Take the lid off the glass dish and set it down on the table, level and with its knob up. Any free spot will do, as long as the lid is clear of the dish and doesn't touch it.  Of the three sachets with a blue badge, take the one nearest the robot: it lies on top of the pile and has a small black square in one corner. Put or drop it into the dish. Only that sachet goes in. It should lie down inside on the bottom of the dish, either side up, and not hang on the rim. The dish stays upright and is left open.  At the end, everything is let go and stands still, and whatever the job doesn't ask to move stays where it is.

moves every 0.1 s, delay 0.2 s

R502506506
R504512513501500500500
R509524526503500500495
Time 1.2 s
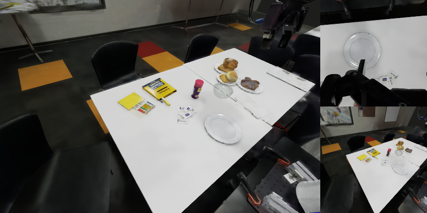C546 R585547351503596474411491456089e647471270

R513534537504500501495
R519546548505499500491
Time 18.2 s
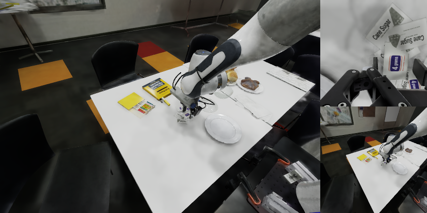C546 R549655382503600495447506585056e588506314

R500502501
R500502501
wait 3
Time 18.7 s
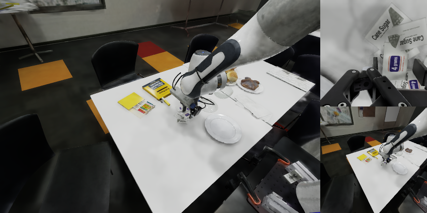C546 R549655382503600495447506585056e588506314

hold
hold
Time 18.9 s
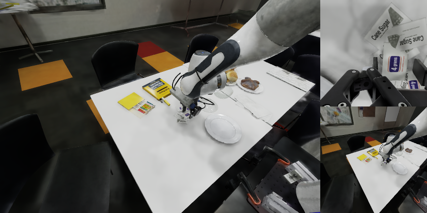C546 R549655382503600495447506585056e588507314

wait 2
R501500500500501500460
R501500500500501500460
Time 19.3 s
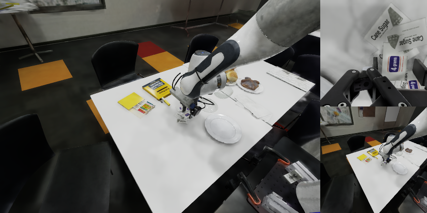C546 R549655382503600495447506585056e588507314

R501500500500500500460
R500500500500500500460
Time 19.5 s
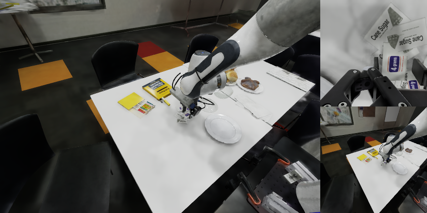C546 R549655382503600495448506585048e588507314

R500500499500500500467
R500500499500500500467
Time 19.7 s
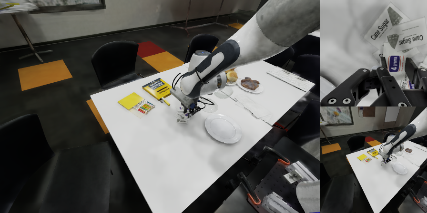C546 R549655382503600495448506585033e588507314

R500500499500500500467
hold
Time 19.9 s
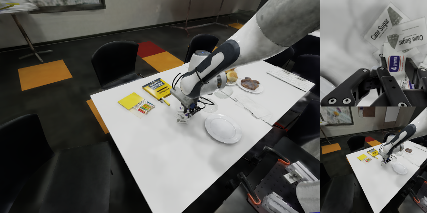C546 R549655382503600495448505585033e588507314

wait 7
R500492499
R500485499
R500470499
R501456499
R517445498
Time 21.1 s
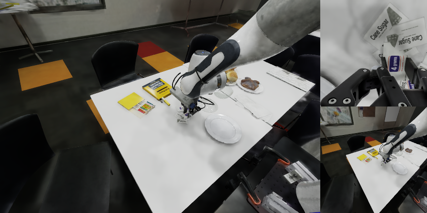C546 R548655382503600496448505585033e588506314

R535440496
R558448494498499498490
